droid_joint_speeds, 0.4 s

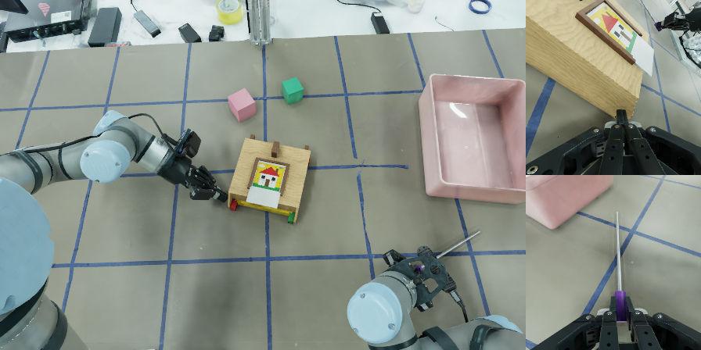R joints 104 -81 161 -181 -128 74, 270 -332 30, 29 -56 -78, -89 -46 0, 15. L joints -84 -121 -109 -77 46 93, 466 106 34, -35 -74 -57, -81 -6 58, 0. Camera 177 -20 801, 41 3 -91, -2 -100 -4

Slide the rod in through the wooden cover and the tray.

[0.06, -0.77, -0.44, 1.26, -0.01, 0.08, 1.00, 0.00, 0.00, 0.00, 0.00, 0.00, 0.00, 1.00]
